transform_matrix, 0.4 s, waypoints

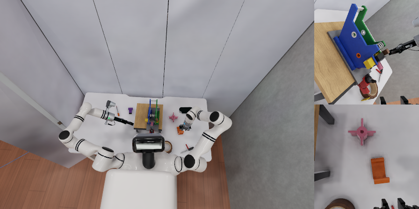R 318 -237 183, 6 4 -100, 9 -100 -3, 21. L 293 164 307, -2 -82 -57, -48 -50 72, 29. Camera -178 -48 1465, 48 2 -88, 6 -100 0
right matrix: 0.994 0.092 0.063 0.318 0.090 -0.995 0.036 -0.237 0.066 -0.030 -0.997 0.183; gripper: 0.021
left matrix: 0.879 -0.477 -0.016 0.293 -0.286 -0.499 -0.818 0.164 0.383 0.724 -0.574 0.307; gripper: 0.029

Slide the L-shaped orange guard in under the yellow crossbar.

right matrix: 0.982 0.167 0.087 0.321 0.167 -0.986 0.013 -0.235 0.088 0.002 -0.996 0.136; gripper: 0.020
left matrix: 0.879 -0.477 -0.016 0.293 -0.286 -0.499 -0.818 0.164 0.383 0.723 -0.575 0.307
